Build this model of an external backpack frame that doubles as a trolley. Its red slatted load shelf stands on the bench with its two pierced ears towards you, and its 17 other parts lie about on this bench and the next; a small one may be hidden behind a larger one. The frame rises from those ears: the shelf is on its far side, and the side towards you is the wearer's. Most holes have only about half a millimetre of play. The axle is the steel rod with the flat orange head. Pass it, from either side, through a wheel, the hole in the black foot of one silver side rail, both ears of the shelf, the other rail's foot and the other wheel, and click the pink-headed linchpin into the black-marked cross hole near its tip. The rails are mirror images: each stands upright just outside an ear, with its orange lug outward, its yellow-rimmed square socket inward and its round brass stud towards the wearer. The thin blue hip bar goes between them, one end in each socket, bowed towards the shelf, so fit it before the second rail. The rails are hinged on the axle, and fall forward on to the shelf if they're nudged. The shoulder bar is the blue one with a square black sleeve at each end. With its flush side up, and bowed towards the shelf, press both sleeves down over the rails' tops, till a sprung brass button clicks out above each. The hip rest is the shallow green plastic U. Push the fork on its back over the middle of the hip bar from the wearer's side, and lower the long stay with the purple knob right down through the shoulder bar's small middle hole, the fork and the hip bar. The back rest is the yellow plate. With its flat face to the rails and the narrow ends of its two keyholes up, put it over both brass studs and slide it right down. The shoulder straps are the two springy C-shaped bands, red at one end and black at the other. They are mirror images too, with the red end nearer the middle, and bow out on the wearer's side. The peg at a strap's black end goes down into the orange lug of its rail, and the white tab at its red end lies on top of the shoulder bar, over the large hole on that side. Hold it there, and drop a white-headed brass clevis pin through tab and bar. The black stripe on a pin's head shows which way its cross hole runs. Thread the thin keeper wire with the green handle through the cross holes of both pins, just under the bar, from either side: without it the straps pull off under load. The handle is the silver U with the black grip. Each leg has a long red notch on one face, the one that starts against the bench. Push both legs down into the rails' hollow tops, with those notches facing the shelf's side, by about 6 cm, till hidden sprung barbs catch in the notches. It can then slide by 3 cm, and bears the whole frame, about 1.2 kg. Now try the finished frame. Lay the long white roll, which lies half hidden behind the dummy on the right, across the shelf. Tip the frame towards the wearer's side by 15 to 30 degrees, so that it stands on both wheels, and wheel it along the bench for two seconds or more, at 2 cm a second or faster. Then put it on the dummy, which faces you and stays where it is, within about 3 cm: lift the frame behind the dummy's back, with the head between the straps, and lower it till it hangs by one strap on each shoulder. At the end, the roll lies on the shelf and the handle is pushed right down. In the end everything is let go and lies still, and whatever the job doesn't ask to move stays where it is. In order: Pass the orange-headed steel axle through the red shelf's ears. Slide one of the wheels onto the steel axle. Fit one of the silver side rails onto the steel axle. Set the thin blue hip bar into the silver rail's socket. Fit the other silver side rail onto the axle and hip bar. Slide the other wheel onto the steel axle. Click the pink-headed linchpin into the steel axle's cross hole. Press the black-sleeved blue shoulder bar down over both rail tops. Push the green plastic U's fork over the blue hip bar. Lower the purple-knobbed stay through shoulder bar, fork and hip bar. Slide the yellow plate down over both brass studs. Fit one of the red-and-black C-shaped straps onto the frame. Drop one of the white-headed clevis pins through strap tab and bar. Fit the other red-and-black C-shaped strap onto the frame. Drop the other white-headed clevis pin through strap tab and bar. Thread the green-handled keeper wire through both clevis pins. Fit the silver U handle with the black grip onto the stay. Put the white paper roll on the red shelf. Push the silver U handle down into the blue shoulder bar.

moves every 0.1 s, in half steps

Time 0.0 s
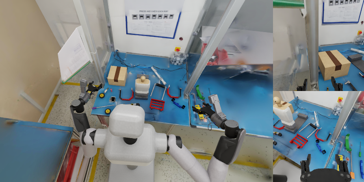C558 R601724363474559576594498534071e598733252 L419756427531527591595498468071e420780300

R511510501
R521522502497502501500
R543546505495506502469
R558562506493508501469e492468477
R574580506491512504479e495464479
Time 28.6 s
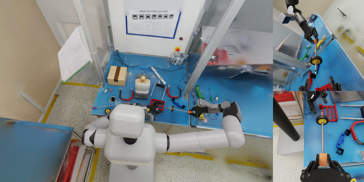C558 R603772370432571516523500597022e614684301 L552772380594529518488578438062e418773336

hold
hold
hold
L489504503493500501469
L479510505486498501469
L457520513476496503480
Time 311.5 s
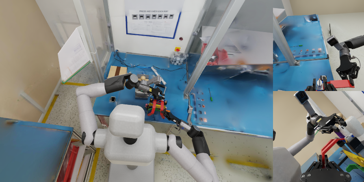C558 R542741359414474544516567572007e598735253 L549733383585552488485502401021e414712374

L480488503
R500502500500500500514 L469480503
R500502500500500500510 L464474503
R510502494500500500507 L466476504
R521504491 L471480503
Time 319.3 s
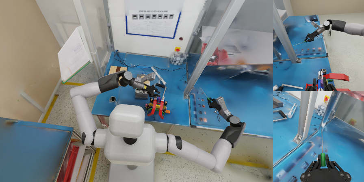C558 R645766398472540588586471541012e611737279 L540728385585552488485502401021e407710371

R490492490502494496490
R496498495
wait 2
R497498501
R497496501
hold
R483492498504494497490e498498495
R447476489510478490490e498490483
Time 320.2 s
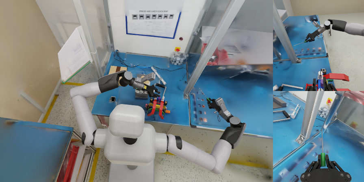C558 R641764396469538587583466545012e611736277 L540728385585552488485502401021e407710371

R402460475516460479490e498478470
R375456458519448474490e496470461
R366462446518446476490e496466461
R383474448514454478490e496466466
R422488463509468484490e498474478
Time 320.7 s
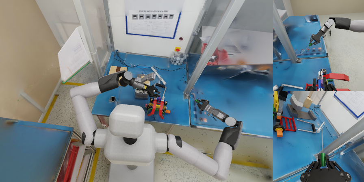C558 R613754386442534574550443565012e610730269 L540728385585552488485502401021e407710371

R467498482503486495490e499488490
R492500493
hold
hold
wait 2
R490496497501496498490
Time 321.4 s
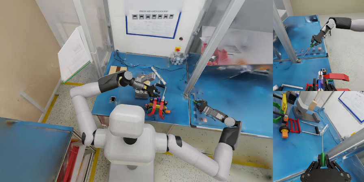C558 R610753385440534572547442567012e610728268 L540728385585552488485502401021e407710371

R481494494503492495490
R461486488507484492490
R445482484510478490490e503480495
R430478478512472486490e504474493
R419478472512466486490
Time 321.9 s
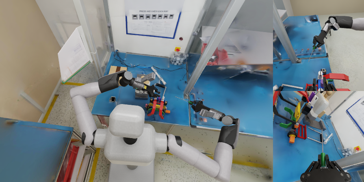C558 R597749380430535563529433569012e610726267 L540728385585552488485502401021e407710371

R425478475512468486490
R438480480511474488490
R452488483506486494490e499480490
R463496484e494480481
R474506486
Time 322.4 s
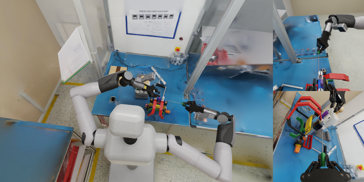C558 R584746375424536554514428568012e610723265 L540728385585552488485502401021e407710371

R482504488
R491500495
hold
hold
hold
L487500502495498502500
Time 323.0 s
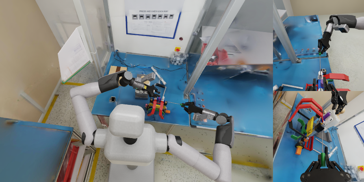C558 R582746374424536554514428568012e609724263 L540728385585552488485502401021e407710371

L474502502491496504500
L450506509486490509500
L431508510481486510500
L426530515475484512500
L429554514471484512500
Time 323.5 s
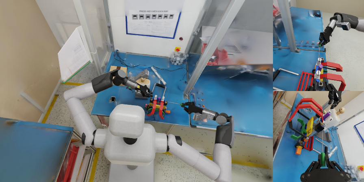C558 R582746374424536554514428568012e609724263 L527730385582556487493487401021e399710366

L438576514467484511500
L444586515467482510500
L460574515474486506500
L471558512482490504500
L497530505490494501500
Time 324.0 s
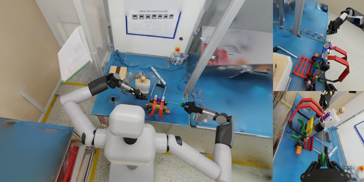C558 R582746374424536554514428568012e609724263 L516748388580558483507463407021e392715361

L516512500
L527502496
L526502494
L515502497
L504502500e503492504
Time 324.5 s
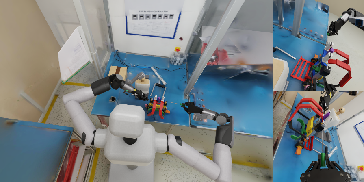C558 R582746374424536554514428568012e609724263 L521749387580558483507462408021e395716363

Le500490500
hold
hold
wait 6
L507498499
L517498498
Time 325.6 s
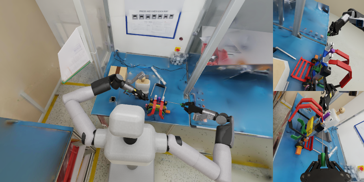C558 R582746374424536554514428568012e609724263 L521749387580558483508462408021e395715364

L513500498
L505500498
hold
hold
R492500502
R482500504
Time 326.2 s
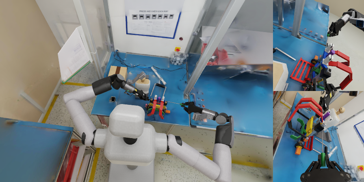C558 R581746375424536554514428568012e609724263 L522749387580558483508462408021e396715364

R477498506
R477500506
R486500501
R494500499
hold
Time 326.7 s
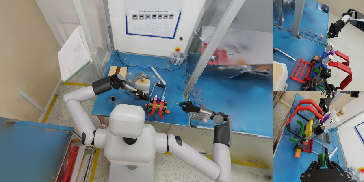C558 R578746376424536554514428568012e609724263 L523749387580558483507462408021e396715365

hold
hold
hold
hold
R498500499
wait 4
R497500501
R495500502
R495500502
R495500502
hold
R496500500
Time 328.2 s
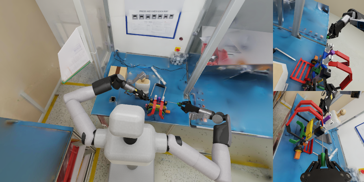C558 R576746376424536554514428568012e609724263 L523749387580558483507462408021e396715365

R495500502
R495500502
R495500502
hold
hold
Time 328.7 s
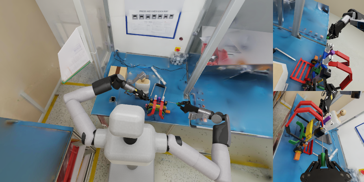C558 R575746376424536554514428568012e609724263 L523749387580558483507462408021e396715365

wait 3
R489500503
R479500505
R476500503
R480500503
R482500504
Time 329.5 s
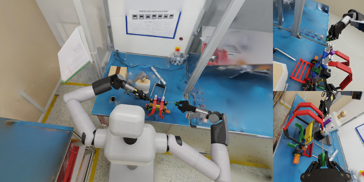C558 R571746377424536554515428568012e609724263 L523749387580558483507462408021e396715365

R482500504
R483500502
R488500501e498512499
R490500501e497512501
R490498501
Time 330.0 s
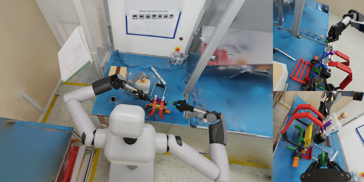C558 R568746378424536554514428568012e609725263 L523749387580558483507462408021e396715365

R488500501
R490500501
R492500502
R492500502
R492500502
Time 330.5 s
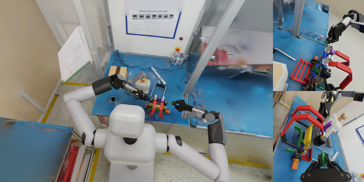C558 R566746378424536554515428568012e609726263 L523749387580558483507462408021e396715365

R493500501
R493500501
R493500501
R493500501
R495500502
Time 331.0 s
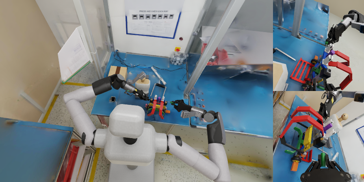C558 R564746378424536554515428568012e609726263 L523749387580558483507462408021e396715365

R495500502
R493500501
R493500501
R493500501
R495500502
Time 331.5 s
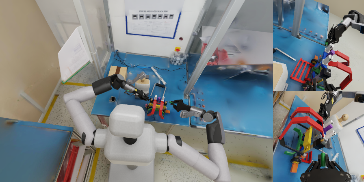C558 R563746379424536554515428568012e609726264 L523749387580558483507462408021e396715365

R495500502
hold
hold
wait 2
R496500500
R495500502
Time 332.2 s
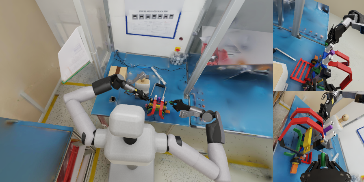C558 R562746379424536554515428568012e609726264 L523749387580558483507462408021e396715365

R493500501
R493500501
R495500502
R495500502
R495500502
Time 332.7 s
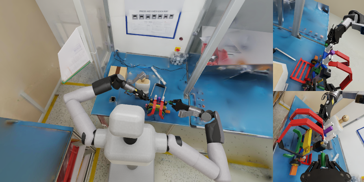C558 R561746379424536554514428568012e609725264 L523749387580558483507462408021e396715365

R496500500
R496500500
R493500501
R493500501
R493500501
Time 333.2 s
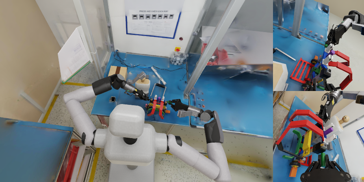C558 R559746379424536554515428568012e609725264 L523749387580558483507462408021e396715364

hold
hold
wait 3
R500500500503500499514 L490500501
R500500500503500499512 L482500504
R510496494500500500509 L464500508
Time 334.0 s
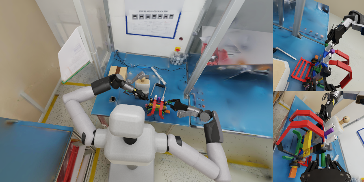C558 R558746379424536554514428568022e609726264 L520749388580557483507462408021e395715363

R520490488 L454500509
R533486481 L460500510
R539486478 L471498507
R537486482 L485498503
R531488485 L495500502
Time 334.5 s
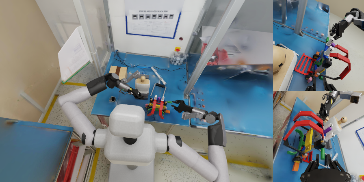C558 R564743375424536554514428568023e607726261 L513749389580558483508462408021e390714360

R518494492
R510498499
R505500498
R505500498
R504500500
R504500500
R504500500
R504500500
R504500500
hold
